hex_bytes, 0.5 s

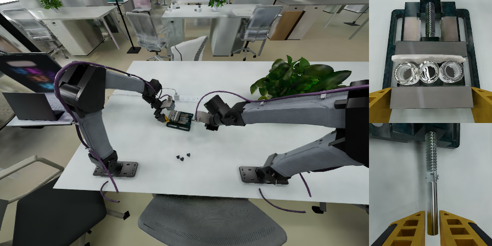R 124 501 337, -21 86 47, 24 -42 87, 11. L -99 516 404, 62 77 -16, -25 0 -97, 80. Camera 554, -1 83 55, 100 2 0

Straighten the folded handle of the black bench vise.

8078328177B67F47F9E857FF7FC7FE8017F77FA2A7
